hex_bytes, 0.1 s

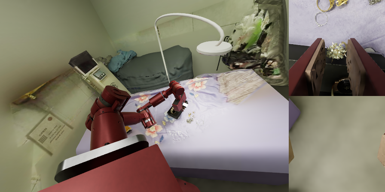R 450 823 -314, 47 85 23, 40 2 -92, 74. L 72 721 546, 10 99 -1, -63 5 -78, 16. Base. Head 68 56. Camera 804, -24 63 74, 93 36 0

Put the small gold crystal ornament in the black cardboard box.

8008008008008008000067E38027E67F07F97F3FFF800800800800800
